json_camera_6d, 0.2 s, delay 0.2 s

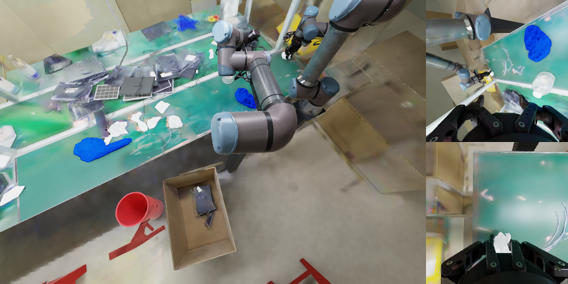R 592 -667 1237, -1 37 93, -88 43 -18, 35. L 194 -518 853, 53 -32 79, -74 29 61, 88. Camera 1728, 0 -38 -93
{"right": {"position": [0.592, -0.667, 1.237], "rotation": [0.467, 0.821, -0.328, -0.884, 0.431, -0.180], "gripper": 0.035}, "left": {"position": [0.194, -0.518, 0.853], "rotation": [0.422, 0.903, 0.083, -0.737, 0.289, 0.611], "gripper": 0.088}}

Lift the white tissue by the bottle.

{"right": {"position": [0.596, -0.667, 1.239], "rotation": [0.464, 0.820, -0.334, -0.886, 0.431, -0.172], "gripper": 0.024}, "left": {"position": [0.186, -0.519, 0.857], "rotation": [0.423, 0.902, 0.089, -0.749, 0.292, 0.595], "gripper": 0.087}}
